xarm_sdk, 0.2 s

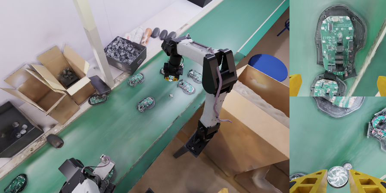R 323 -350 92, -4 4 -100, -84 -55 1, 24. L 207 261 59, -1 0 -100, -96 -27 1, 90. Camera 80 115 811, 33 -34 -88, -72 -70 0
right.set_servo_cartesian([323.0, -350.1, 91.7, 179.5, 3.4, -56.8])
right.set_gripper_position(214)
left.set_servo_cartesian([206.8, 260.6, 59.3, 179.5, 0.2, -74.5])
left.set_gripper_position(810)

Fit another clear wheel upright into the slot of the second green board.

right.set_servo_cartesian([313.1, -372.1, 101.7, 181.1, 7.1, -70.1])
right.set_gripper_position(173)
left.set_gripper_position(806)
